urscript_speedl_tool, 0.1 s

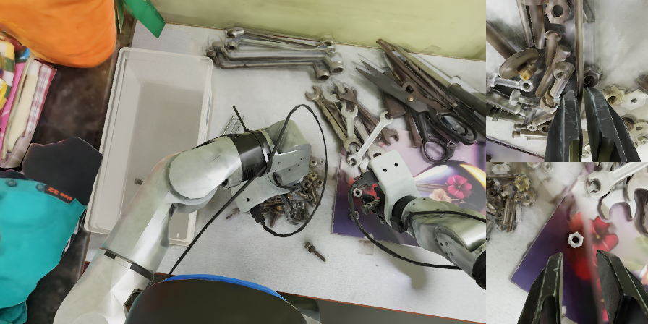R 225 661 124, -19 89 41, 91 1 41, 24. L 72 709 147, 5 100 1, -45 1 89, 4. Camera 722, 0 96 27, 100 0 0

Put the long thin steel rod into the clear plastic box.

speedl(in_tool([0.000, 0.000, 0.000, 0.00, 0.00, 0.00]), a=5) # right
rq_move(182) # right
speedl(in_tool([0.000, -0.001, -0.008, 0.00, 0.00, 0.00]), a=5) # left
rq_move(255) # left
